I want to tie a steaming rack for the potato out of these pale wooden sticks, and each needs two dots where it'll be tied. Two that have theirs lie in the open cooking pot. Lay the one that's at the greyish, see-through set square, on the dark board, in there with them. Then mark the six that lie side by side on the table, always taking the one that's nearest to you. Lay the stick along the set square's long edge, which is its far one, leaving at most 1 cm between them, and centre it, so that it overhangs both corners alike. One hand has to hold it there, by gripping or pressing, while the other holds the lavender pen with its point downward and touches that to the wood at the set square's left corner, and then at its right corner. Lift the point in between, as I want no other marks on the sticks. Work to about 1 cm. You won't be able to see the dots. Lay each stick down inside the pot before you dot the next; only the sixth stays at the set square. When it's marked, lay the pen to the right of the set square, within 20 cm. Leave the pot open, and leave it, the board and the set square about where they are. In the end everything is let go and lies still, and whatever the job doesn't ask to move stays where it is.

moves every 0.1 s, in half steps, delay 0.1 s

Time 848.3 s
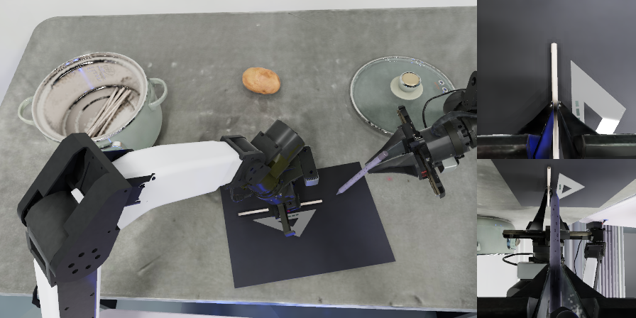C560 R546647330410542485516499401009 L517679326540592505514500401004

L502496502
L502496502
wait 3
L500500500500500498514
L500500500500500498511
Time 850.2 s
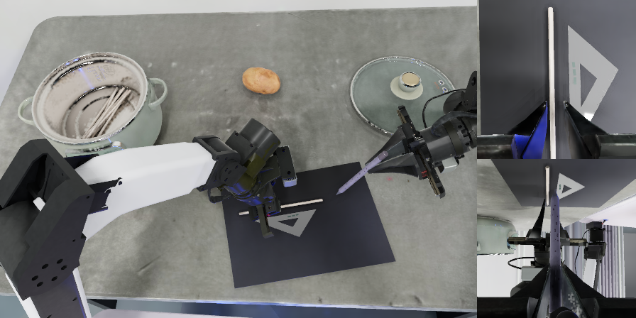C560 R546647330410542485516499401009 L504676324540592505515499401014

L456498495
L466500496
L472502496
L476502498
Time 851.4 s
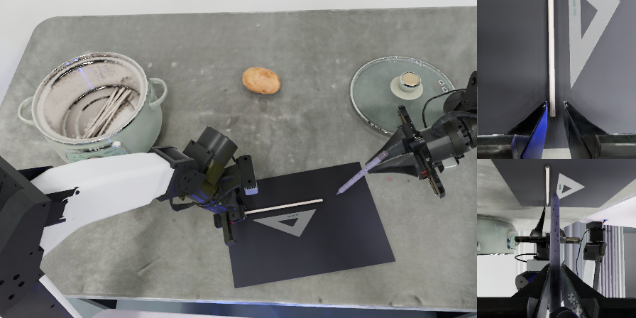C560 R546647330410542485516499401009 L492678322540591505514499401014

L500506500
L500506500
hold
hold
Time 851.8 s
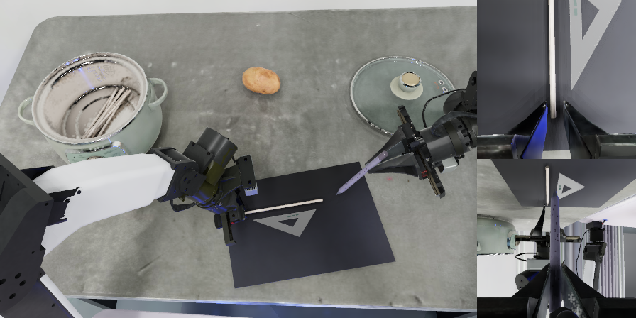C560 R546647330410542485516499401009 L492679322540591505514499401014

hold
hold
L500500500500498500486
L500500500500498500486
hold
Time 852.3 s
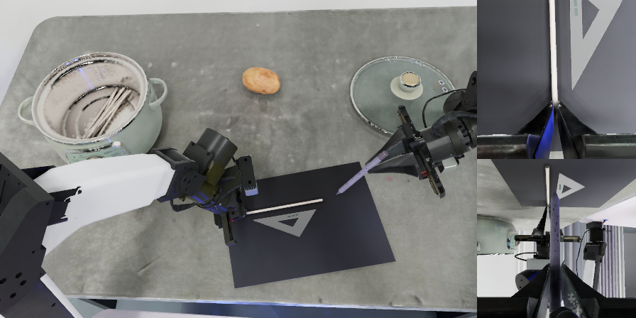C560 R546647330410542485516499401009 L492679322541591505514499401003

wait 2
R482500497 L500494500502500498497
R462500495 L500488500502500496497
R439502494 L502488500
R429506495 L504492498
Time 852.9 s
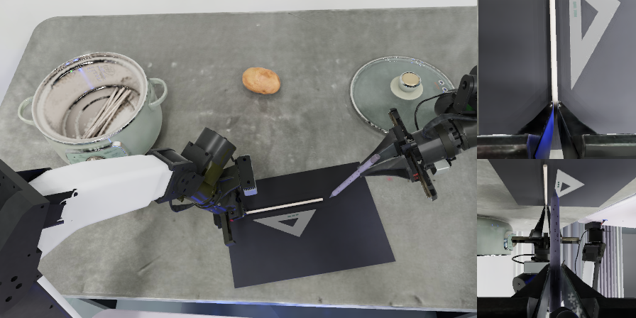C560 R540648328411542483518499402009 L492678322542591506514500401003

R426508497 L502494496
R452504501 L502494496
R452504503 L504498494
R440506498 L505500492
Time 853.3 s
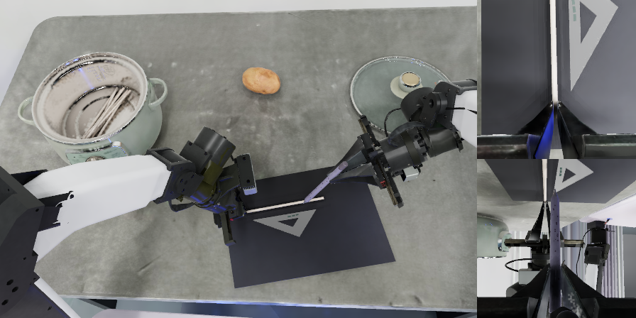C560 R529649326411543484517498401009 L492677322542590506514500401003

R423506495 L505502492
R450502504 L504500496
R458502505 L502500498
R456504503
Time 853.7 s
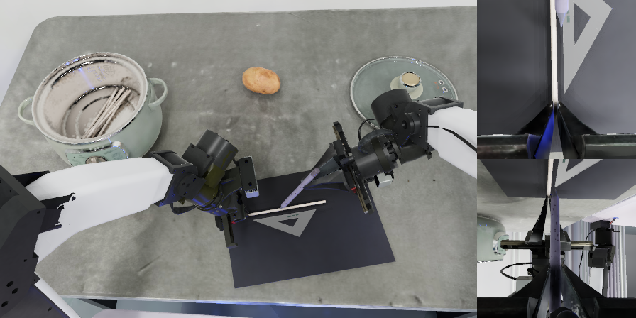C560 R518651325411542484517498401009 L493678320542590506514500401003

R452504499 L500502500
R462504505
R470504506
R478504506
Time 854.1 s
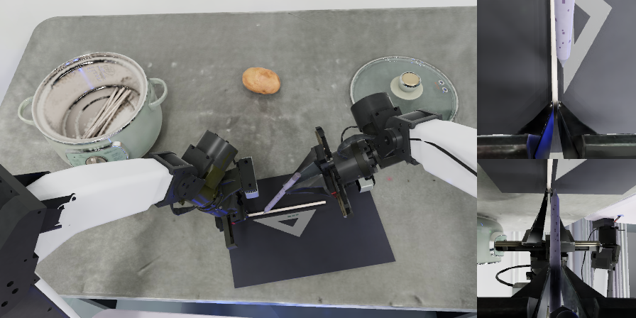C560 R510652323411542483517497402009 L493678320542590506514500401004

R484506505 L500502500
R486508505
R486508505 L500504498
R486510505 L500504500
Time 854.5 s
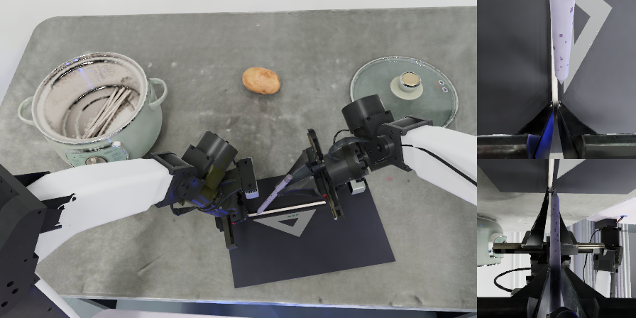C560 R507653323411542483517497402009 L493678320542590506514500401004

R490510505 L500504500500500502497
R496510504 L500506500
R498508506 L500504500498500504497
R498508506 L500504500
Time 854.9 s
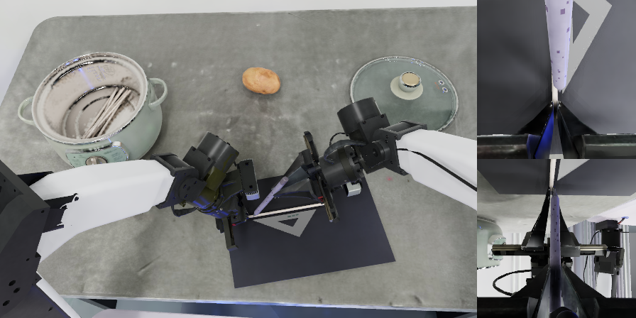C560 R506654323411542483517497402009 L493679320541591506514500401004

R498506506
R500504506
R500502506
R498502506
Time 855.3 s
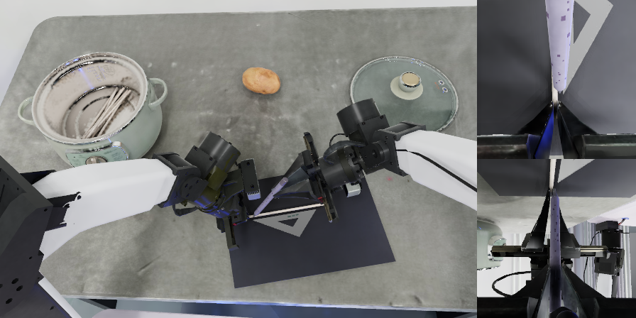C560 R506655323411542484517497401009 L493679320541591505514499401004

R498502506
R500502506
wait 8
R500502498
hold
R500502498
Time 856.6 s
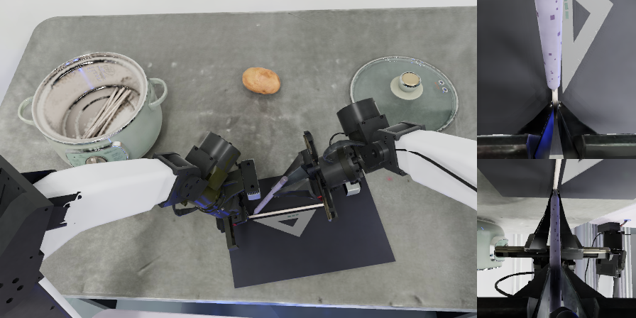C560 R506655324411542484517499401009 L493679320541591505514499401004

R500504498
R500504498
hold
R500502500
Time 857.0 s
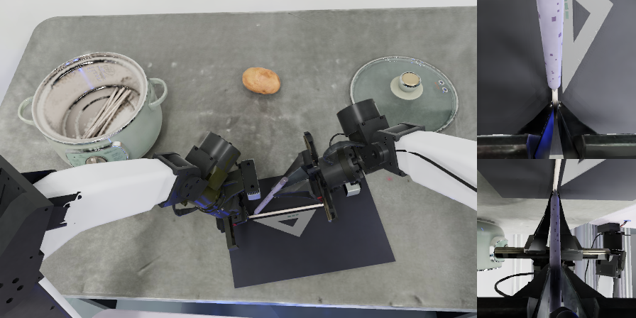C560 R506656324411542484517498401009 L493679320541591505514499401004

R500504500
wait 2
R500502500
R500504500
hold
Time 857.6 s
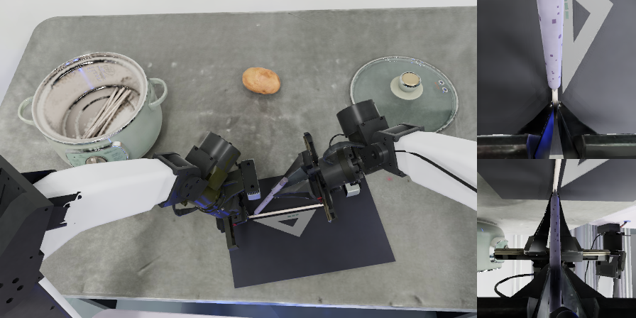C560 R506656324411542484517499401009 L493679320541591505514499401004

R500504500
R500506500
R500504500
R500504500
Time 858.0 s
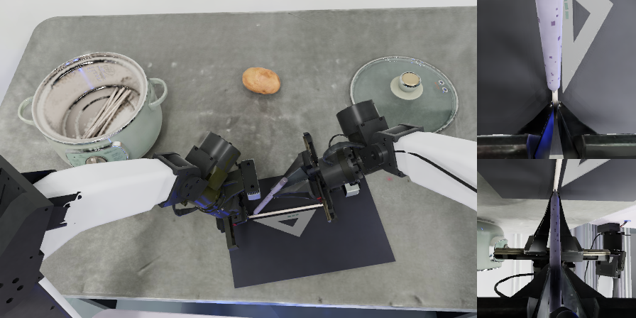C560 R506656324410542484517499401009 L493679320541591505514499401004

R500504500
R502504500
R500504500
hold
R500492498
R500482498
R506474502
R512468503
R539470507
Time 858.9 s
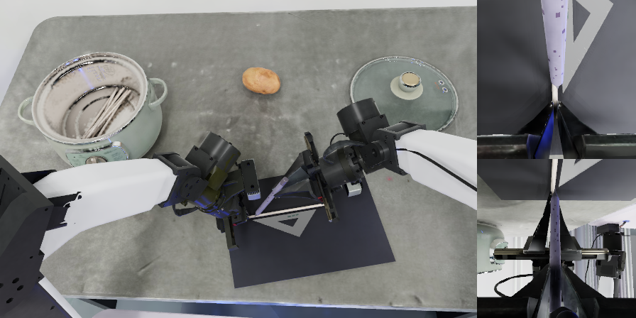C560 R507654324412544484516497401009 L493679320541591505514499401004

R563476510
R560480504500498506491
R560484504500498506491
R562484504503496508491
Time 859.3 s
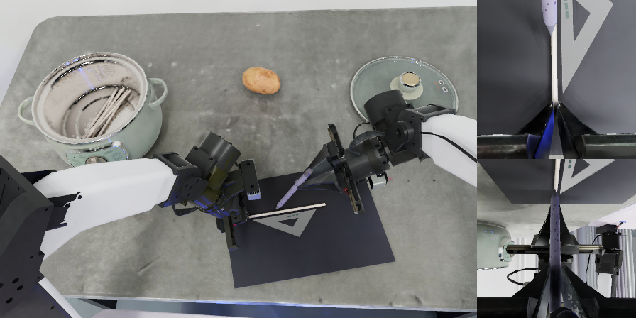C560 R519653326412545485515497401009 L493679320541591505514499401004

R567484507503498508491
R540484501503496508491
R530486500503496508491
R532490504503498508491
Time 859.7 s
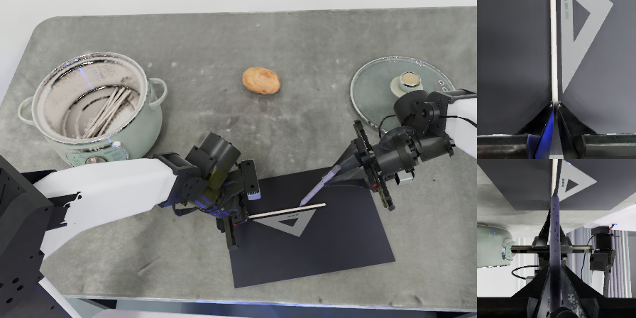C560 R529653327412544484516497401009 L493679320541591505514499401004

R534490506500500506491
R526490504
R520490503
R514492503
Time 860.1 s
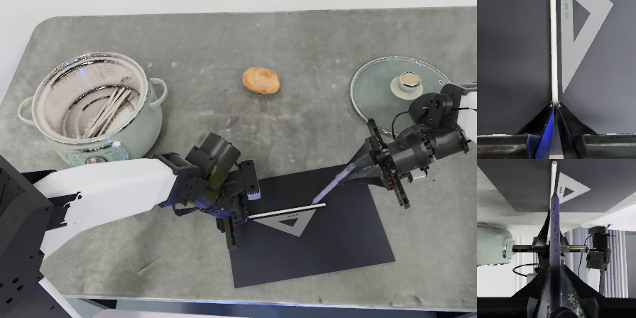C560 R535653328411543484516497401009 L493679320541591505514499401004

R508496501
R506500502
R506502504
R504500502
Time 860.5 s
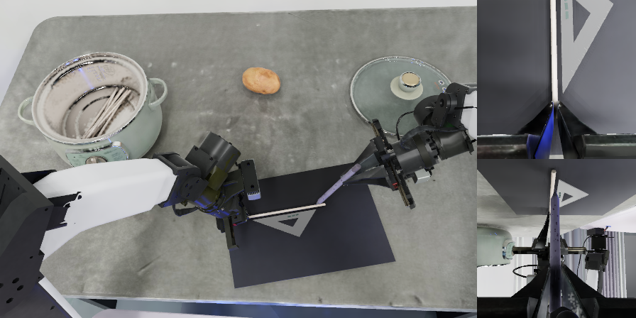C560 R537655328411543484517498401009 L493679320541591505514499401004

R502498502
R500498502
hold
R498496502
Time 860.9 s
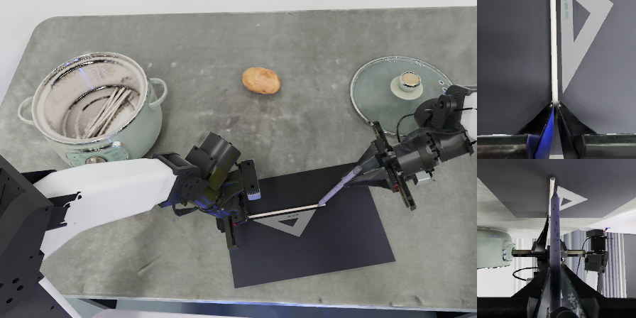C560 R537656328411543483517497401009 L493679320541591505514499401004

R498494504
R498494504
R498492504
R498492502
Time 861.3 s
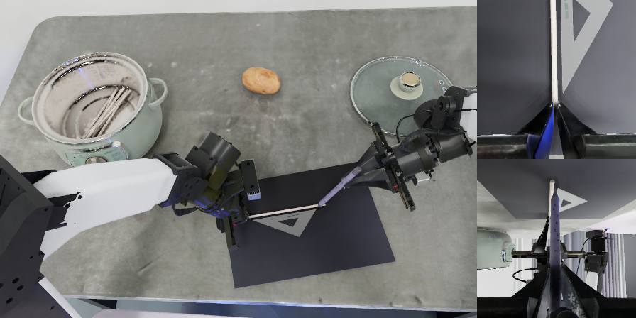C560 R537656328411543484517497401009 L493679320541591505514499401004

R498490502
R498490502
R498490504
R500490504
R500494502
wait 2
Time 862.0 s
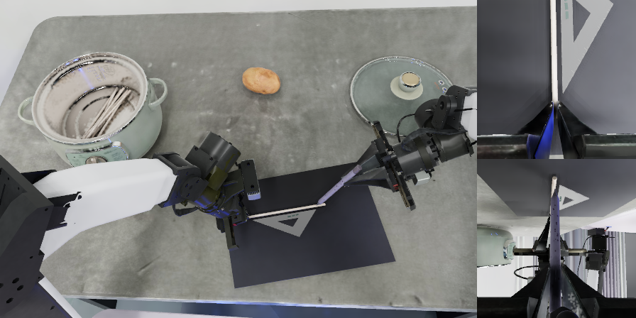C560 R537656328411542484516498401009 L493679320541591505514499401004

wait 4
R500502500
hold
hold
R500504500
R500504500
R500504500
R500504500
R500506500
R500506500
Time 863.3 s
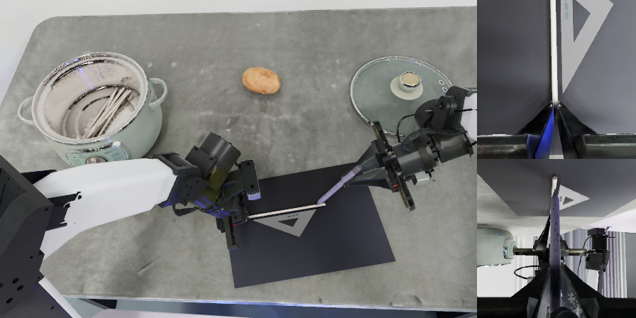C560 R537656328411542484516498401009 L493679320541591505514499401004

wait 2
R500504500
R500504500
R500504500
R500504500
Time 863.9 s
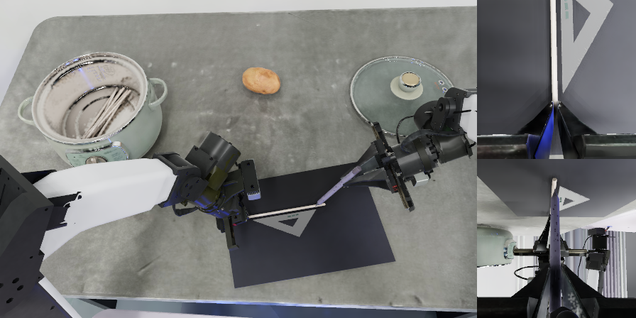C560 R537656328410541485516498401009 L493679320541591505514499401004

R500504500
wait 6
R500494500
R500484500
R504476500510496493491
R508466499517492489491
R508466493523488484491
R507472485525484482491
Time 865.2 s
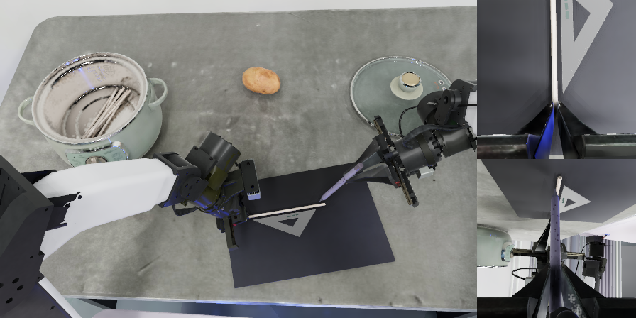C560 R538653328415550485521507403009 L493679320541591505514499401004

R505480486527482480491
R505486488529482480491
R503490488531482480491
R503492488531482482491
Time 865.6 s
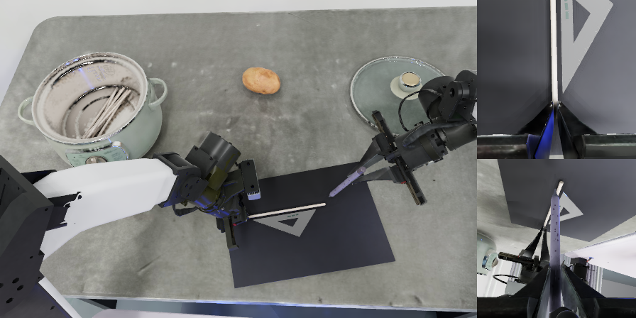C560 R539651326425565486534520408009 L493679320541591505514499401004

R503494488531482482491
R503494488531482480491
R503496488531482480491
R505498488531482480491
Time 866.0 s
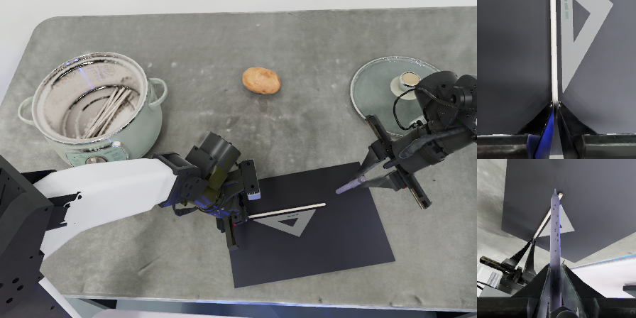C560 R540650323436577492548531418009 L493679320541591505514499401004

R505500488531482480491
R505502490533482480491
R503504492533482480491
R504504494533480480491
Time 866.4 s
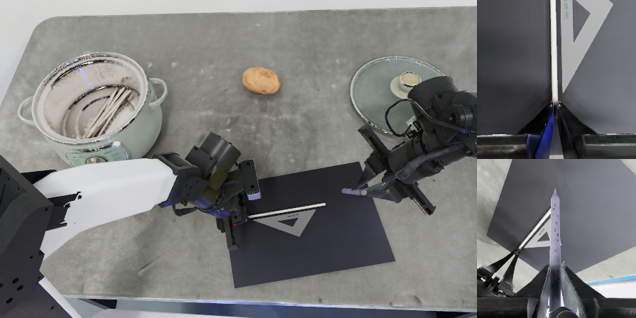C560 R541652320449586500562537431009 L493679320541591505514499401004

R504504494535480479491
R506506496535482479491
R506506498535482479491
R504506498533482480491
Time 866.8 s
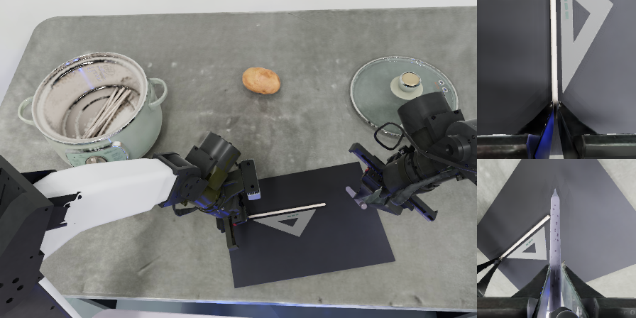C560 R541655318461591512575540447009 L493679320541591505514499401004

R504508498533480480491
R504510500535480479491
R504510500535482479491
R504508502535482479491
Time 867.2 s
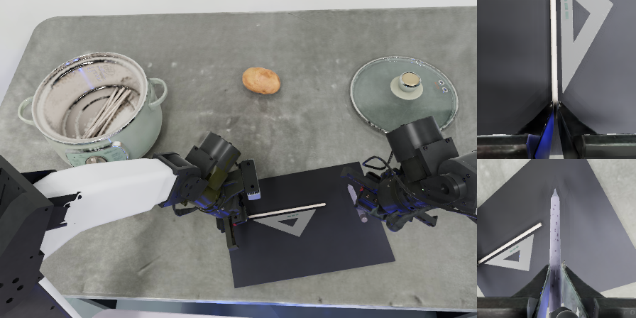C560 R542658316472592526586536465009 L493679320541591505514499401004

R504508502535482479491
R502508502537480479491
R502506504537480479491
R502504506535482479491
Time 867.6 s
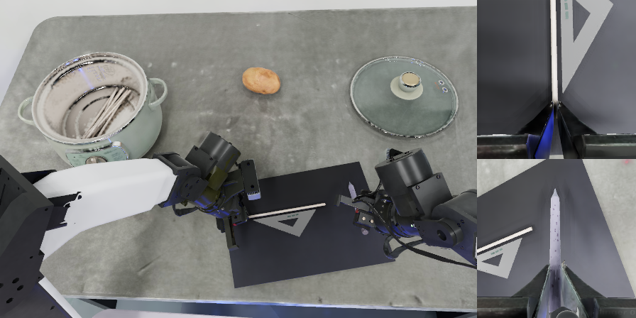C560 R543662314481589541594528483009 L493679320541591505514499401004

R503504508535482479491
R500504506537482479491
R500514504537482479491
R500522504537482481491
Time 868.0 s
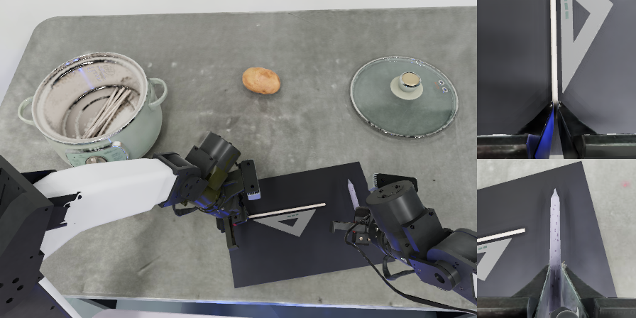C560 R544667313488582556599516499009 L493679320541591505514499401004

R499524508533482484491
R495516512531484486491
R493508515525488490491
R493504513522492494491
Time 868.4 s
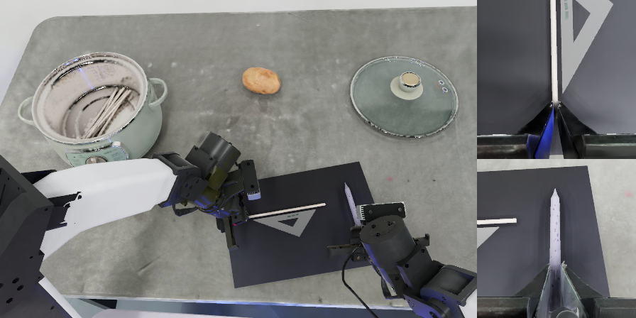C560 R545674312490573568599503511009 L493679320541591505514499401004

R493502511518492495491
R495498508514494497491
R495496508510496501491
R495500508506498502491
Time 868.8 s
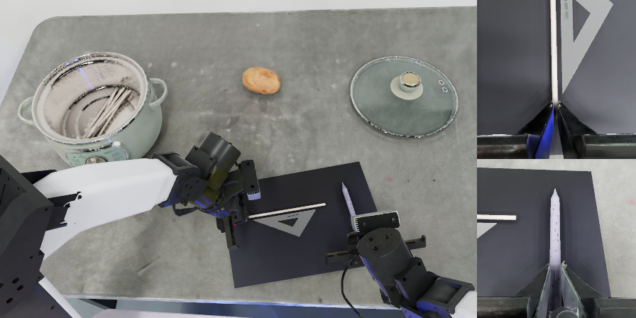C560 R544676313491569572599499514009 L493679320541591505514499401004

R494500506
R494500504
R496500504
R496498504
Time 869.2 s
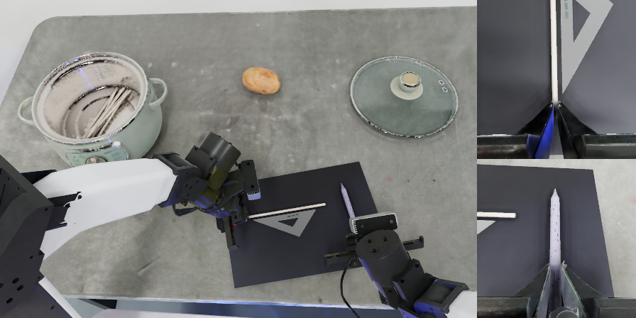C560 R544678313491568572599498514009 L493679320541591505514499401004

R496498504
R496498504
R496496502
R498496500
